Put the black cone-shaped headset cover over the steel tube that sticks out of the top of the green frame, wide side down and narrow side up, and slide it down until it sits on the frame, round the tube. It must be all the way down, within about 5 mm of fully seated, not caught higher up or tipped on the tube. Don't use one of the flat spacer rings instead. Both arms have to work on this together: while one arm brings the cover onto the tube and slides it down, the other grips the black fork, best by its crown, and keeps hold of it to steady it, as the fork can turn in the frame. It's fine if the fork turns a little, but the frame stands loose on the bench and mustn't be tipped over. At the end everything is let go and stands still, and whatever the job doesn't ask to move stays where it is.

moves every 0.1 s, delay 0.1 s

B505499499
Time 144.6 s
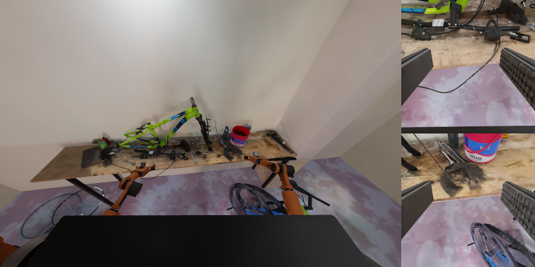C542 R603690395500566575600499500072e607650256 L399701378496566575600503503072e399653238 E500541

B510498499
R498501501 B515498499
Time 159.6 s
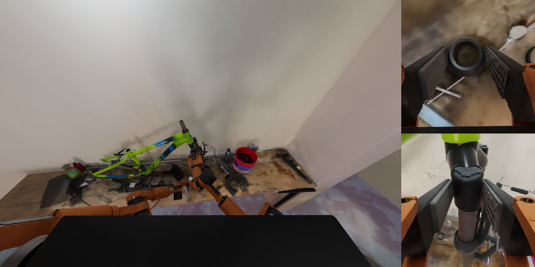C543 R489662380488536593594475521032e563646261 L485762367525586544587500450043e431636285 E500541

L492485491
L490478492
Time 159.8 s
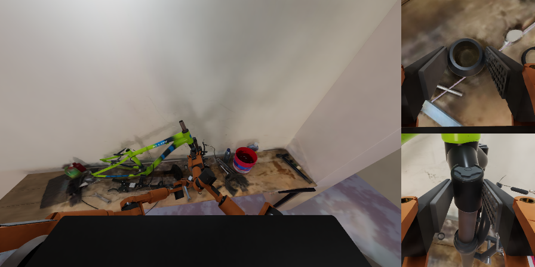C543 R489662380488536592594475522032e563646261 L484759367525586544587500451043e424640282 E500541

L484469491
L481462491
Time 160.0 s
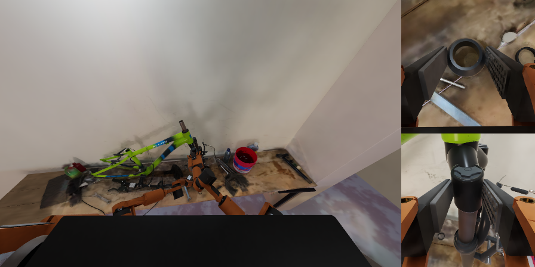C543 R489662380488536592594475522032e563646261 L482753365525586544587500451043e415644278 E500541

L473455491499498499490e459512475
L466451492e460510474
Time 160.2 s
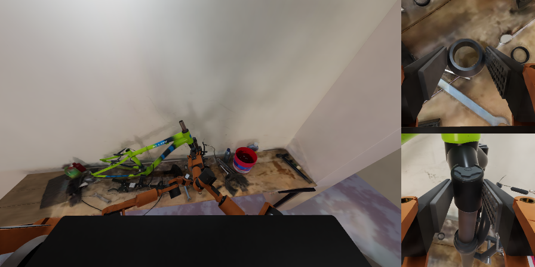C543 R489662380488536592594475522032e563646261 L478744363525586544587500451043e406646275 E500541

L464450493499497498490
L465449495
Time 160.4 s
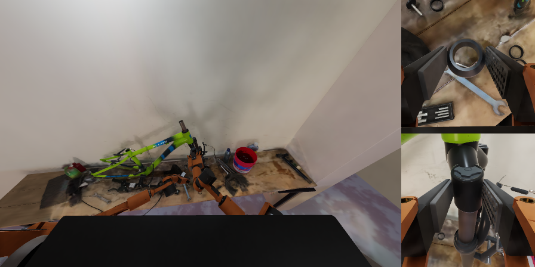C543 R489662380488536592594475522032e563646261 L471733362526586544588498452043e397647270 E500541

L468447497499498498490
L473444499499497497490e472494497
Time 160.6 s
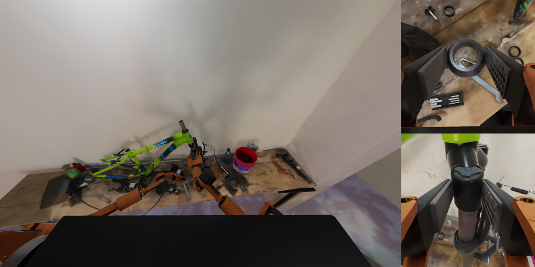C543 R489662380488536592594475522032e563646261 L464722361526586544588497453044e389646269 E500541

L479441501499497497490e480494500
L483441502499497497490
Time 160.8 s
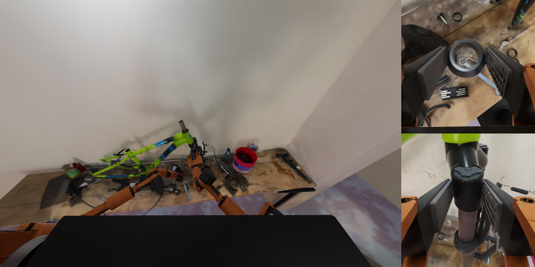C543 R489662380488536592594475522032e563646261 L458710361527586544590495456044e383645269 E500541

L484440503500497497490
L484439503500497497490
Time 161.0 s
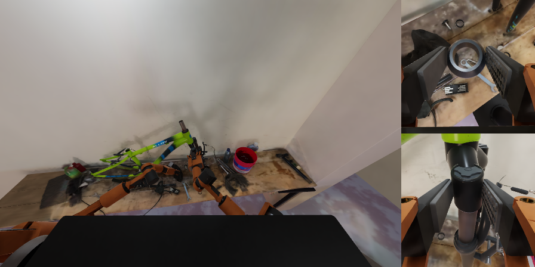C543 R489662380488536592594475522032e563646261 L456697361528586544590492458044e380643270 E500541

L484439503499498497490
L485439504499498497490
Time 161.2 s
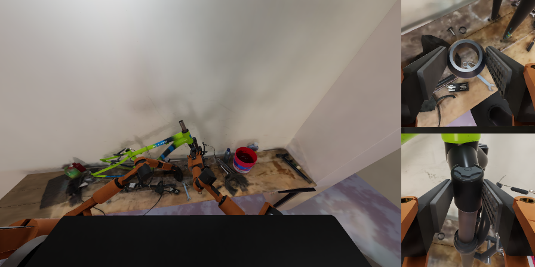C543 R489662380488536592594475522032e563646261 L452684361529585544591490460044e377640274 E500541

L486438504499497497490
L487438504500497497490
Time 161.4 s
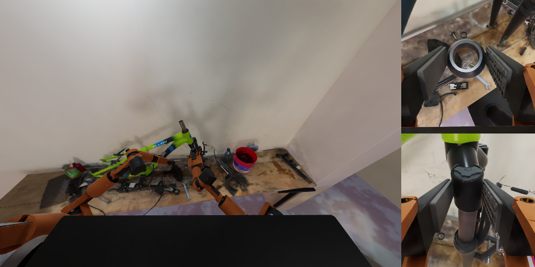C543 R489662380488536592594475522032e563646261 L449671362530585544592487462044e374636279 E500541

L492437506500497497490
L498437507500497497490
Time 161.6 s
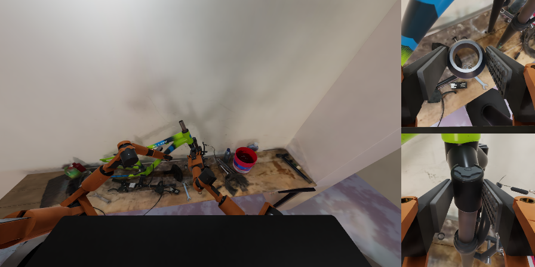C543 R489662380488536592594475522032e563646261 L446659363531584544592485464044e372630285 E500541

L505436510500498497490
L507436511501499499490e483435542
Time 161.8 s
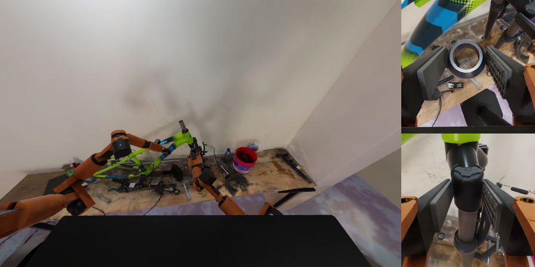C543 R489662380488536592594475522032e563646261 L446645365531584544593482468044e366618295 E500541

L512438511501498498490e509456535
L515438511500498497490
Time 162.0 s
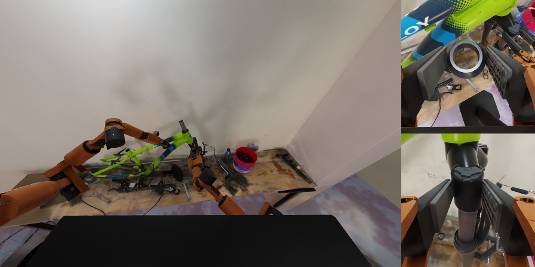C543 R489662380488536592594475522032e563646261 L448632368532584545593481469044e364605303 E500541

L516438511500498498490
L516438513500498498490
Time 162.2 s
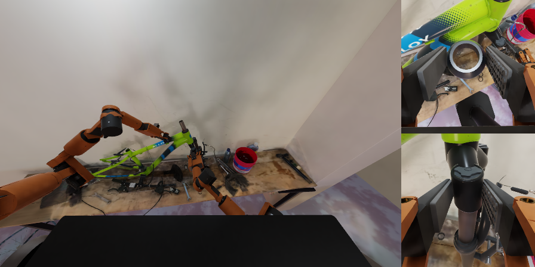C543 R489662380488536592594475522032e563646261 L451620370532583545593479471044e367597310 E500541

L519444522500499497490
L522450531500498497490
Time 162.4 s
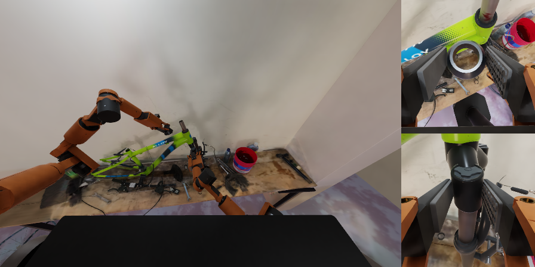C543 R489662380488536592594475522032e563646261 L455607374533583545594478473044e372588316 E500541

L522469536
L521486537e536491513
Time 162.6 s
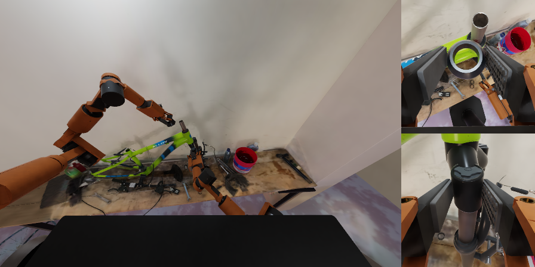C543 R489662380488536592594475522032e563646261 L459598381534582546594476475044e379582320 E500541

L517498530e533503508
L515504523499499499490
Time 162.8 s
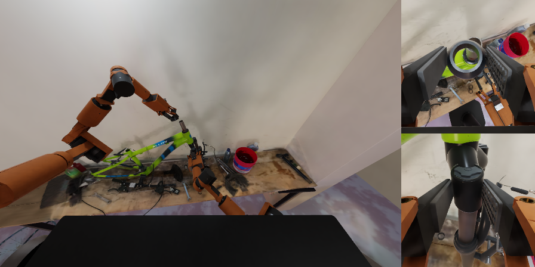C543 R489662380488536592594475522032e563646261 L463596389534582546594476474044e385580322 E500541

L511507514
L508509506
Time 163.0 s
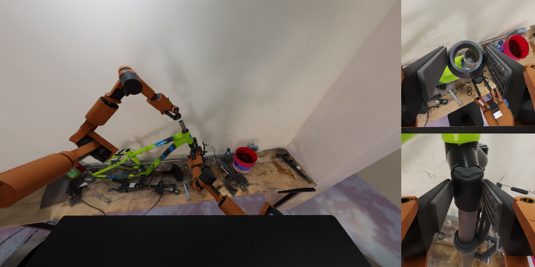C543 R489662380488536592594475522032e563646261 L465598393534582546594475476044e389580323 E500541

L504508501e510513499
L502507499e510515498
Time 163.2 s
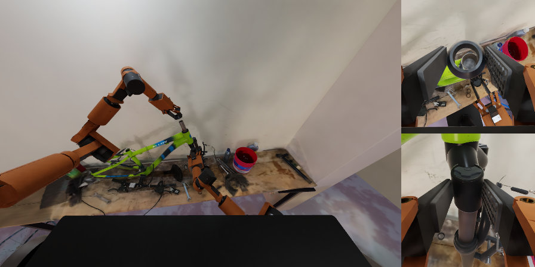C543 R489662380488536592594475522032e563646261 L466599394534582546594475476044e391581323 E500541

L502504499
L501501500
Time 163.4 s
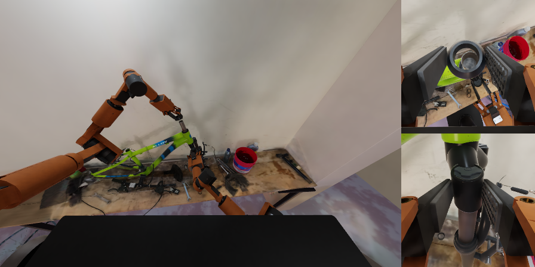C543 R489662380488536592594475522032e563646261 L467600394534582546594475476044e393584323 E500541

L500500500
hold
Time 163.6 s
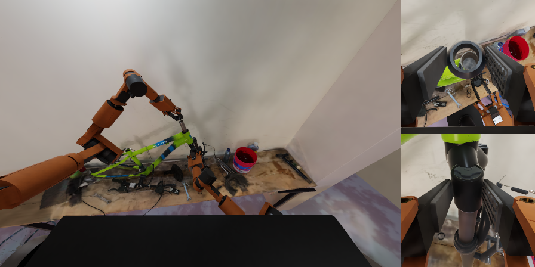C543 R489662380488536592594475522032e563646261 L467600394534582546594475476044e393584323 E500541

hold
L503503499502500500490
L505505499
L505506499502500500490
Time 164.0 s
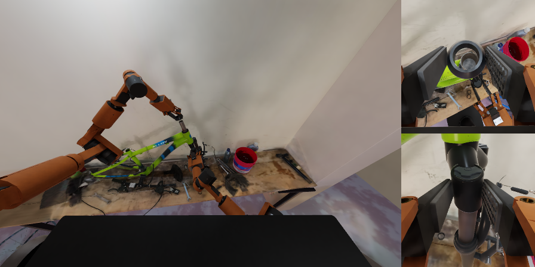C543 R489662380488536592594475522032e563646261 L467601394534582547594475476044e393585323 E500541

L504506499e506513497
L503506499e507512498
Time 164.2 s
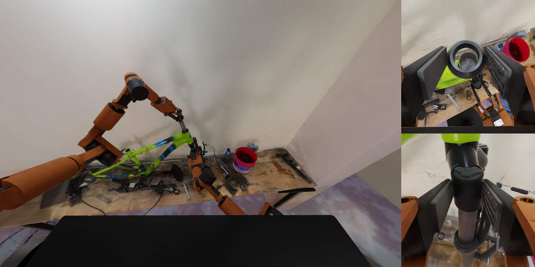C543 R489662380488536592594475522032e563646261 L468602394534581548594476475044e394587322 E500541

L502505500
L500503500
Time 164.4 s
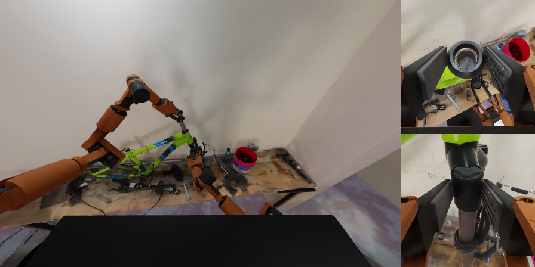C543 R489662380488536592594475522032e563646261 L469603394534581548594476475044e395589322 E500541

hold
hold
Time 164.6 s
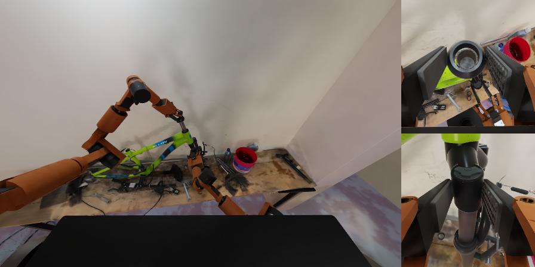C543 R489662380488536592594475522032e563646261 L469604394534581548594476475044e395589322 E500541

hold
L501501500
L502502501
L502503501
L501504500
L501504500
